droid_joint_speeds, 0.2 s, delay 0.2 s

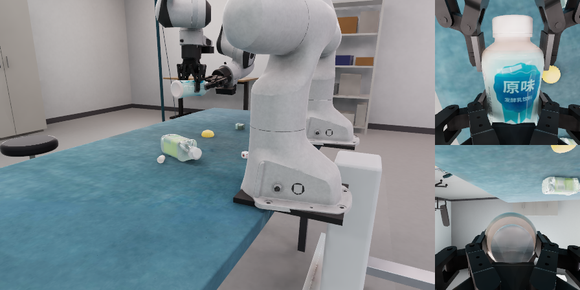R joints 12 18 -40 -141 78 87 -23, 438 -224 175, 25 94 -24, -97 25 0, 56. L joints -24 22 -21 -109 12 128 8, 452 -172 172, 1 4 -100, -97 26 0, 53. Camera -152 842 276, 42 -87 -27, -90 -44 0

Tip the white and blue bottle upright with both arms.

[0.44, -0.69, -0.20, -0.23, -0.32, 1.01, 0.54, 0.81, 0.44, -0.08, -0.25, -0.25, -0.74, 0.44, 0.70, 0.83]
